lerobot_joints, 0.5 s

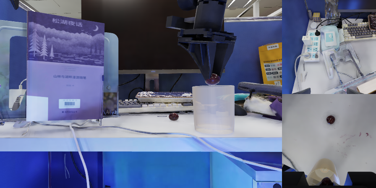R joints 25 106 88 -55 0 -1, 337 -147 112, 26 12 -96, 44 -90 1, 22. L joints 1 74 84 -52 0 0, 330 306 271, 75 1 -67, 1 -100 0, 74. Camera -40 -5 73, 100 2 1, 2 -100 -1
{"right_j1.pos": 24.9, "right_j2.pos": 105.7, "right_j3.pos": 87.9, "right_j4.pos": -55.3, "right_j5.pos": 0.0, "right_j6.pos": -1.0, "right_grip.pos": 29, "left_j1.pos": 0.8, "left_j2.pos": 74.0, "left_j3.pos": 84.2, "left_j4.pos": -52.1, "left_j5.pos": 0.3, "left_j6.pos": -0.1, "left_grip.pos": 100}

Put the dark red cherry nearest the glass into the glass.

{"right_j1.pos": 26.1, "right_j2.pos": 100.5, "right_j3.pos": 83.1, "right_j4.pos": -52.8, "right_j5.pos": 0.0, "right_j6.pos": 0.0, "right_grip.pos": 31, "left_j1.pos": 0.8, "left_j2.pos": 74.0, "left_j3.pos": 84.2, "left_j4.pos": -52.1, "left_j5.pos": 0.3, "left_j6.pos": -0.1, "left_grip.pos": 100}
